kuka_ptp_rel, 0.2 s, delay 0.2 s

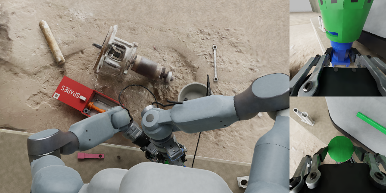R joints 8 78 -93 103 -15 32 -73, 127 -63 278, -37 -29 -89, -62 78 0, 80. L joints 45 -66 42 -55 -11 -40 58, 129 -64 167, -47 -82 -33, -86 50 -1, 44. Camera 100 44 1551, 21 3 -98, 14 -99 0

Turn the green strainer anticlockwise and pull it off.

R: PTP_REL {A1 0.55, A2 -0.06, A3 0.09, A4 0.55, A5 0.47, A6 -0.02, A7 -0.13}
R: GRIP(38.9)
L: GRIP(0.0)
